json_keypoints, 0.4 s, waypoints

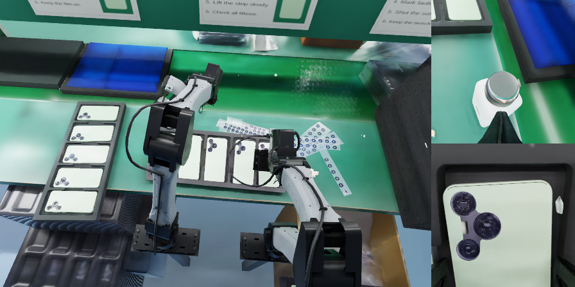R 277 -153 66, 53 3 -85, 0 -100 -3, 79. L 458 205 134, 32 77 -55, 94 -22 25, 0. Camera -126 16 832, 51 2 -86, 7 -100 1
{"right": {"points": [213.1, -155.9, 167.4, 276.4, -103.2, 67.0, 276.8, -202.2, 64.2]}, "left": {"points": [419.1, 112.4, 200.2, 467.4, 202.4, 136.4, 448.6, 206.8, 131.4]}}

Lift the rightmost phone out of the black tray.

{"right": {"points": [214.4, -154.6, 165.1, 275.4, -102.7, 63.1, 276.7, -200.7, 61.2]}, "left": {"points": [417.8, 113.6, 211.2, 466.9, 204.6, 149.6, 448.2, 208.8, 144.2]}}
